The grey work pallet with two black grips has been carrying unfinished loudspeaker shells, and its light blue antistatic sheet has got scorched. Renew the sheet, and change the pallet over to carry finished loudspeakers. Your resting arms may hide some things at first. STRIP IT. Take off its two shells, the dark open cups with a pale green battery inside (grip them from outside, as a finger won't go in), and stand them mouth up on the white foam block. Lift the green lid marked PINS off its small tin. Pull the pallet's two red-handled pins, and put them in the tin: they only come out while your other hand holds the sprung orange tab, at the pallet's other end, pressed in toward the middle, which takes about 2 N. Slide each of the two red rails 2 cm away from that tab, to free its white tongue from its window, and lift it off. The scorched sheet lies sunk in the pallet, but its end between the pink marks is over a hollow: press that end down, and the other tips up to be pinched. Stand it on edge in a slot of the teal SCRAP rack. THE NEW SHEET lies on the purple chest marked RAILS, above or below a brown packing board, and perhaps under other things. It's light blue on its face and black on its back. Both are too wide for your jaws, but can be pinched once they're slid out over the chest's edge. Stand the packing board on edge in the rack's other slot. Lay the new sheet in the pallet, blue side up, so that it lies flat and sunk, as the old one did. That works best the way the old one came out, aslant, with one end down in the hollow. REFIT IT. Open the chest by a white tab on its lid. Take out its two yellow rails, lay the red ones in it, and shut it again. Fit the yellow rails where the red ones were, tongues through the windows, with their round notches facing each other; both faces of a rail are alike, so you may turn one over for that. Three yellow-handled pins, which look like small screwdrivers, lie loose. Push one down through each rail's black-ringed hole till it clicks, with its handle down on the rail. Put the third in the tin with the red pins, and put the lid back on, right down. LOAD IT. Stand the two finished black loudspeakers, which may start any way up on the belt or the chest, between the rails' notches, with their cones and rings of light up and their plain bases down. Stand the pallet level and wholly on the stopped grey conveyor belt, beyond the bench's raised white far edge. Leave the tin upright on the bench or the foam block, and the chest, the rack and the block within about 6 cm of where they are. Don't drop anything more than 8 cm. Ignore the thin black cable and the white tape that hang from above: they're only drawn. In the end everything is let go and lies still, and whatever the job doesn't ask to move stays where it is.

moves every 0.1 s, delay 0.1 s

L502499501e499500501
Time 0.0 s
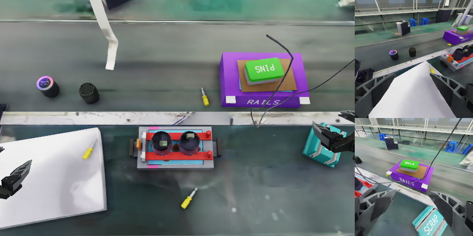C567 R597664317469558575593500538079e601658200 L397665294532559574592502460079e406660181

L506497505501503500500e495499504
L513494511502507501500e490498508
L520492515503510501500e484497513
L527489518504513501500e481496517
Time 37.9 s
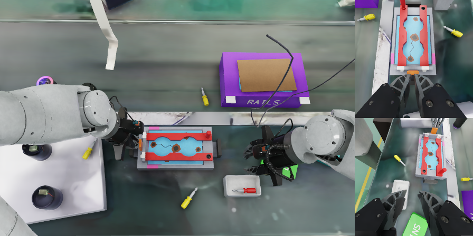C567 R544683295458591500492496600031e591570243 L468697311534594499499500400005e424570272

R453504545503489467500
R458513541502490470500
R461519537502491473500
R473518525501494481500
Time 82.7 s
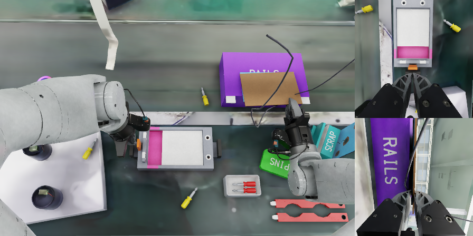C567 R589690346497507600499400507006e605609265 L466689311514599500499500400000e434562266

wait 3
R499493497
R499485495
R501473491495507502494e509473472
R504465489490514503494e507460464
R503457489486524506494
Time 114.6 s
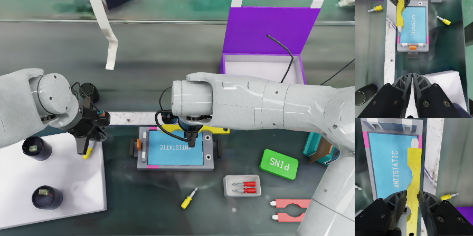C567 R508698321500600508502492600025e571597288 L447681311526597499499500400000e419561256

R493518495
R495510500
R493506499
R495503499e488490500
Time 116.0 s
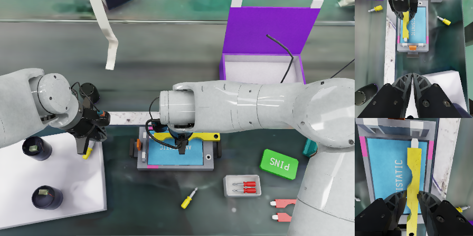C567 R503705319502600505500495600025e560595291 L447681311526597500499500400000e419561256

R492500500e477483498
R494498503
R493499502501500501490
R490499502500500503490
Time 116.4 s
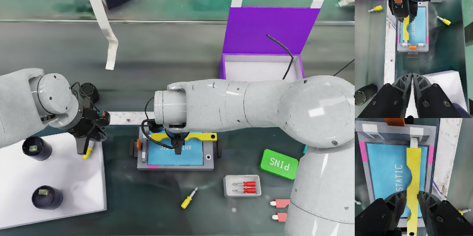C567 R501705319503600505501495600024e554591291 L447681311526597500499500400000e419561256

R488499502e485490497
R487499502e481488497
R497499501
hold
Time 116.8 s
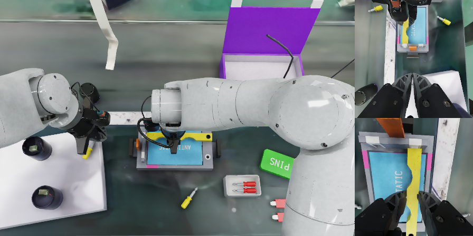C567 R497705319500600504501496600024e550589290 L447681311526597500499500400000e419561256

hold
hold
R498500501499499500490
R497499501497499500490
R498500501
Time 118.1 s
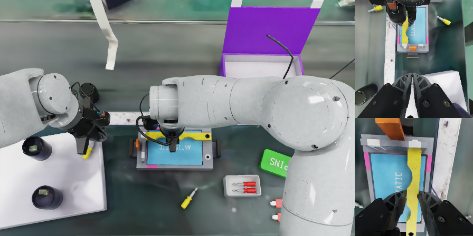C567 R496705319500600501500499600030e547589290 L447681311526597500499500400000e419561256

hold
hold
hold
hold
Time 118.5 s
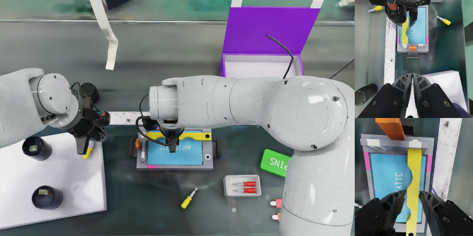C567 R496705319500600501500499600033e547588289 L447681311526597500499500400000e419561256

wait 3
R500492501
R500485500
R506472504
R512463506
R530462519
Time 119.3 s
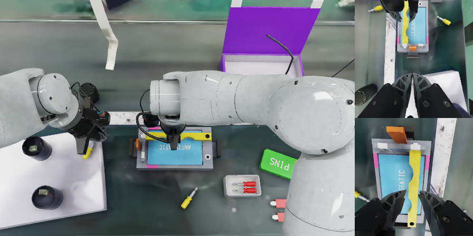C567 R498697319500600500500500600033e550584287 L447681311526597500499500400000e419561256

R545467527500500500500
R555475533499502500500
R557481535499502500500
R560490535
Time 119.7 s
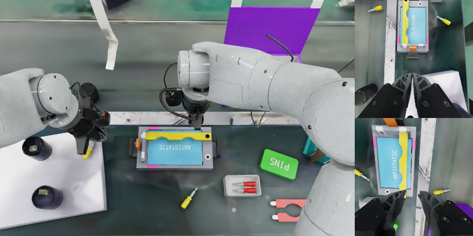C567 R515685330499600498499502600033e558578282 L447681311526597500499500400000e419561256

R560496535499502499500
R560500533e522519506
R560502534498502500500e521524509
R558507532498502501500
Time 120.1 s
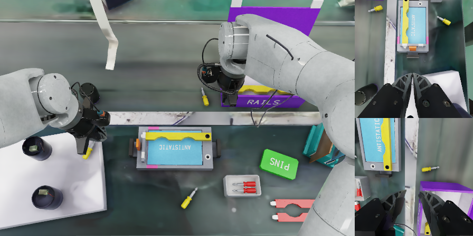C567 R539683344500600497500503600033e565582283 L447681311526597500499500400000e419561256

R560511533498502500500
R555516529
R550519527
R534515517499501499500
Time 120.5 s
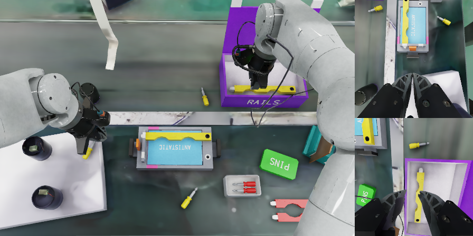C567 R560686358499600495501505600033e568594288 L447681311526597500499500400000e419561256

R522511511
R509506505
R503504501
hold
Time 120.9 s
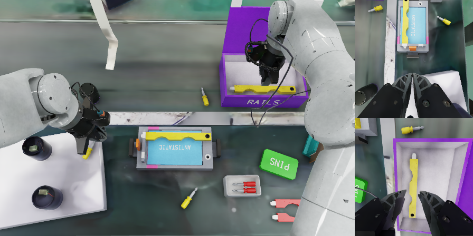C567 R568689362500600494502506600033e568601291 L447681311526597500499500400000e419561256

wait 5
R499508500
R499517499
R499527498
R499532497
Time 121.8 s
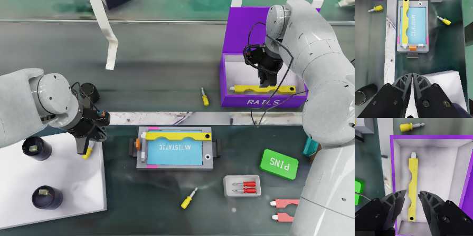C567 R568694362500600494502506600033e568603292 L447681311526597500499500400000e419561256

R499529497
R500523497
R500512498499500501479
R500504499499500501479
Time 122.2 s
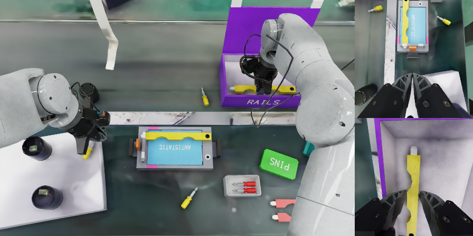C567 R568704361500600494502506600029e568608293 L447681311526597500499500400000e419561256

R499500501500500500488
R499500500500500500488
R499500500500500500488
hold
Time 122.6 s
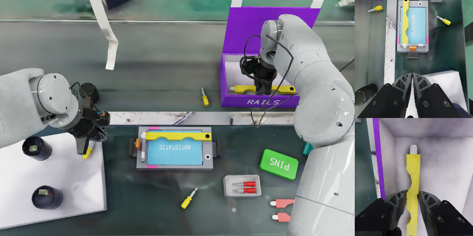C567 R568704361500600493501507600025e567609293 L447681311526597500499500400000e419561256

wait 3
R500492500 L504498501498498497534
R500484500 L507496501495495494534
R500467501 L514493502489490487524
R500456500 L521490503484486481506
R488462495510493505490 L524488506481483478500
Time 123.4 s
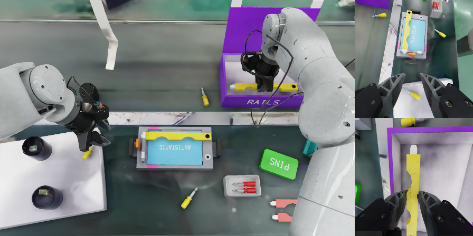C567 R567696360500600492501508600025e569604291 L452678311540591492509487401033e415564258

R487480494510492505490 L514493505488490487500
R478483483512488509490 L515493505487489486500
R466482481522481513490 L525487504481484478500
R457479471526477517490 L526486505478481475500
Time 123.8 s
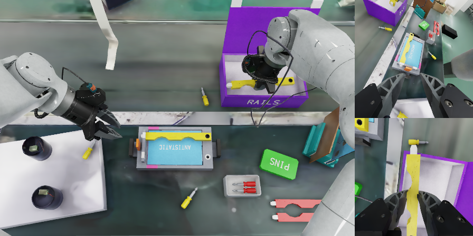C567 R560688357489599510486488598025e579591281 L460673312565574484521462410033e408572264

R453479468526476517490e557498442 L526486505478481475500
R453480469526476517490e553516446 L527486505478482475500
R450480470526476519490 L527487504477482475500
R452481469526477518490 L526487504477482475500
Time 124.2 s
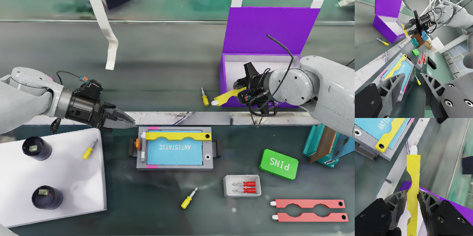C567 R542681346458583537462447576025e600590260 L471666315591539488522428434033e400584268

R454483469526477518490 L525488502479483476500
R454483469525477518490 L523489501481485478500
R456485470525477517490e516537485 L517492500486490485500
R456487469525477517490e509531498 L511496499491494491500
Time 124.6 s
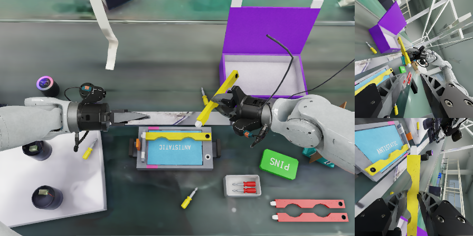C567 R522672334426552543460415533025e610601249 L480661318600506505508409460033e394595270

R456487469524478517490 L506498499496497496500
R456490468524477516490 L503500498
R460492471523478514490
R463494474520480512490
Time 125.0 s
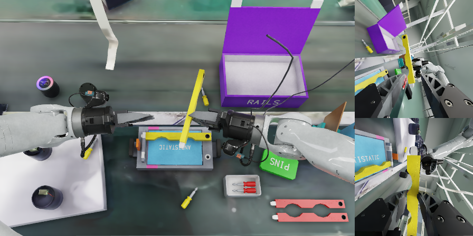C567 R504665321405516527480403486024e610609255 L482661318600501509504406465033e393597270

R474497482514486509490e488513527
R483499489508491505490e492512517
R493500496504496503490
R498500499
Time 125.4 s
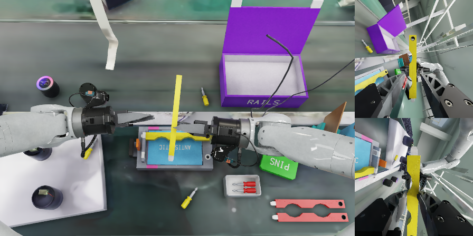C567 R495662314401500510496406466024e605613265 L482660317600501509504406466033e393597270

hold
hold
hold
L508500501
L516500501
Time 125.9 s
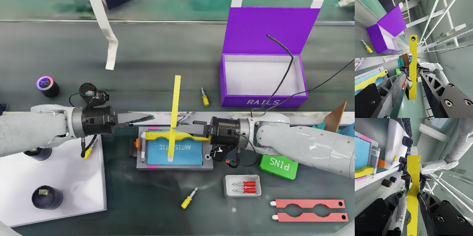C567 R495663314400500510497406466024e605613265 L483660318600501509504406465033e393597270

L525500500501502500500
L530500500
L527500500
L522501499
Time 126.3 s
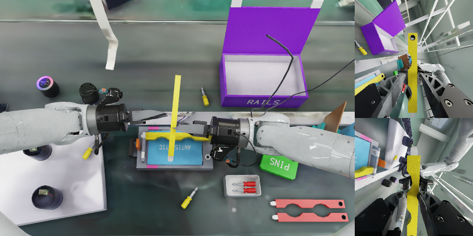C567 R495663314400500510497406466024e605613265 L492660319600501509504407464033e397597274

L512501499500500500478
L505501498500500501478
L501500499500501500488
L500500498500501500489
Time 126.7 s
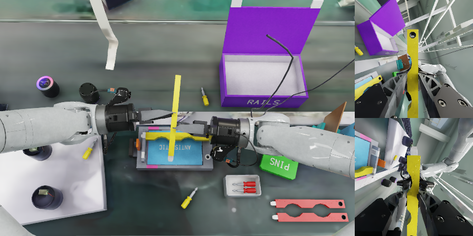C567 R495662314400499509497406465024e605613265 L496660319600501509504407464023e399597276

L500500498500501500489
L500500498500501500489
L500501498
L501501499
L501500499
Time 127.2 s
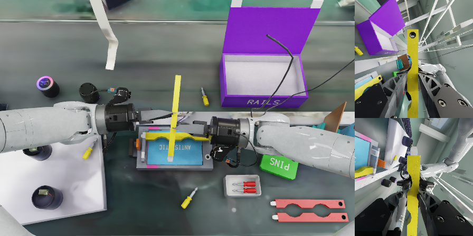C567 R495662314400500509497406465024e605613265 L496660319600501508504407464023e399597276

hold
hold
R500501500500500499514
R500501500500500499510
R500499500500500500507
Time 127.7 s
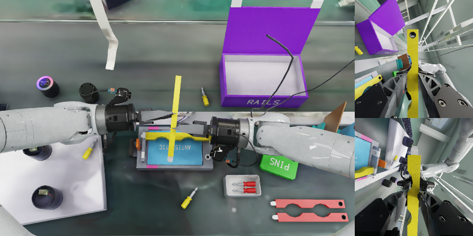C567 R495663314400500510496406466030e605613265 L496660319600501508504407464023e399598277

hold
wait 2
R508500499
R516500498
R535500498499502499500
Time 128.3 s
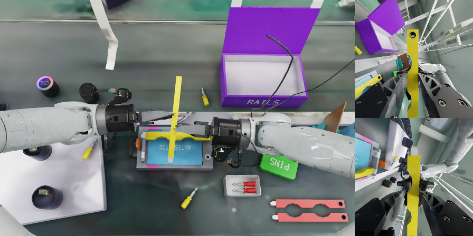C567 R496663313400500509497406466034e606613263 L497660319600501507503407464023e399597277

R550500497498503499500
R544500501486512494500
R531501504474521488500e522521424
R522492499472522488500e515536417
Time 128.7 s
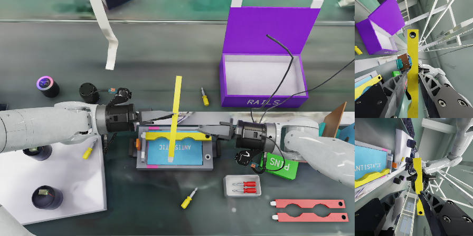C567 R513666313403512519485403483034e614616246 L497660319600501508503407464023e399597277

R522491498471522488500e505541428
R524492497468524487500e499533445 L502500497502502503490
R526494494464525485500e497521465 L505501493504504506490
R528496492461526484500e499507485 L513502483510510514490
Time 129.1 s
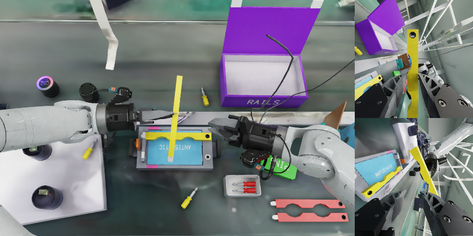C567 R521665315415537538470408524034e617625226 L497660318600503506505408462023e400595276

R527496489460526484500e501492506 L519503475515514520490
R525496490463524484500 L521504473519518523490
R521496495469520485500 L519509473520519525490
R522497501471520486500 L514520481521520526490
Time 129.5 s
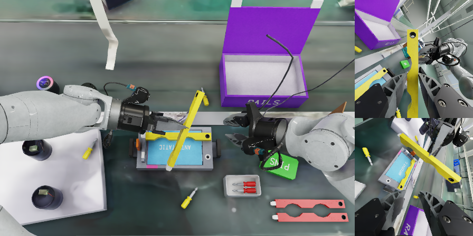C567 R532666312442575533472444578034e617621229 L504663310594533490521422441023e409583275

R522496502471520486500 L508531488521520526490
R520497502473519486500 L504538494521520526490
R519498502475518487500 L502539495521520526490
R513499502483513492500 L502540496521520526490
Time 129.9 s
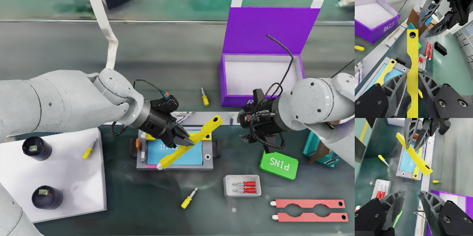C567 R541665311467594510490486599034e614608245 L508676305569570481524453415023e428572276

R508499502489508495500 L503540496521520526490
R504500500494504497500 L503539496521519525490
L502537495520519524490
L500530494514515519490
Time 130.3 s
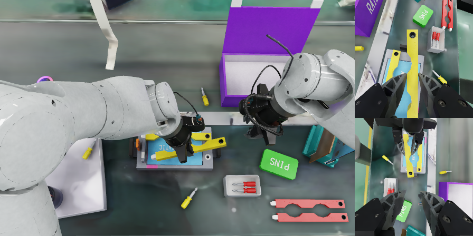C567 R544665312474597500500500600034e610603252 L508692304534594492510487401023e451568275

L500523496510510514490
Re498492498 L498518500506505506490e508509507
Re498491498 L497516499e493511515
R502499501 L493511498
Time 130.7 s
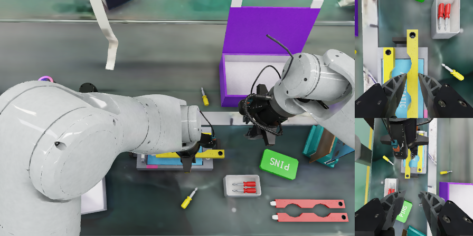C567 R544665311474597500500500600034e610601252 L508701304518598501499501400023e463570274

L492506498
L494502501
L496501500e495502503
L497501500e495502503
